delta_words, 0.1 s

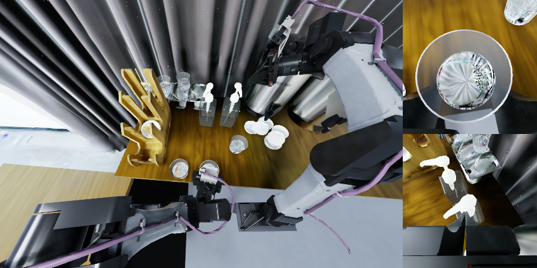R 197 275 413, -81 38 45, 49 1 87, 0. L 36 559 109, 22 37 90, 97 -4 -23, 71. Camera 586, 0 86 51, 100 0 0

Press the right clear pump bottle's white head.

L left 16 down 4 tipaway 1 ccw 1 tipleft 3 close 19
